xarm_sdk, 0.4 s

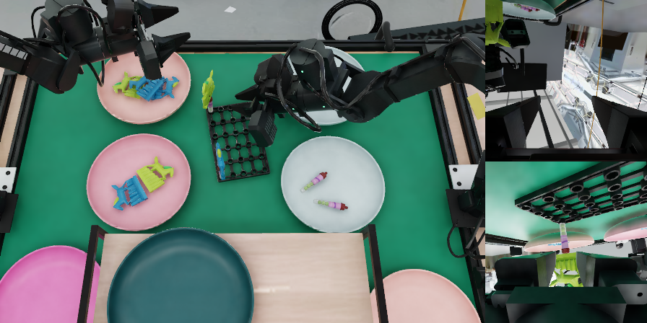R 196 -12 68, 20 87 -46, -95 28 12, 24. L 306 99 165, 36 -93 -5, 93 36 -10, 67. Camera -220 -14 749, 39 -1 -92, -1 -100 0
right.set_servo_cartesian([196.0, -12.0, 68.0, 165.0, 61.7, -119.7])
right.set_gripper_position(256)
left.set_servo_cartesian([305.6, 99.3, 165.2, -118.1, 83.4, 173.1])
left.set_gripper_position(715)

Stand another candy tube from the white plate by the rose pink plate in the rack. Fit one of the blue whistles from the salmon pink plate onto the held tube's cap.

right.set_servo_cartesian([180.3, -33.8, 67.2, 152.1, 51.7, -141.8])
right.set_gripper_position(258)
left.set_servo_cartesian([299.2, 109.3, 153.7, -121.2, 71.2, 181.0])
left.set_gripper_position(729)
